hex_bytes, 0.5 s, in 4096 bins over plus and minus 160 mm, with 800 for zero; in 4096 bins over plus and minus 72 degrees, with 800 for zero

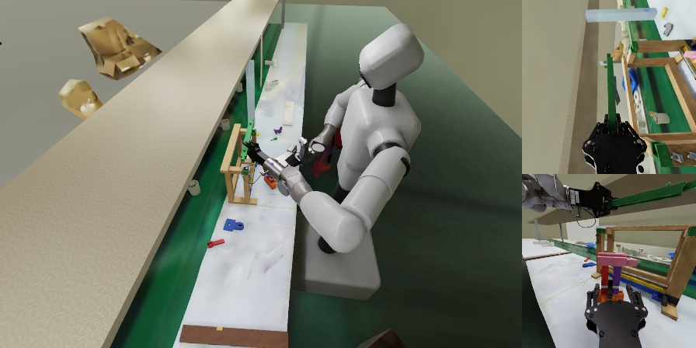R 83 827 853, -85 -1 -52, -52 -4 85, 63. L -59 610 766, -64 0 77, 0 100 0, 17. Camera 906, 0 71 70, 100 0 0

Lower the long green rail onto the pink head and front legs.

7EA7F97FF7ED7F381E1527F57FF7FF800801800FFF
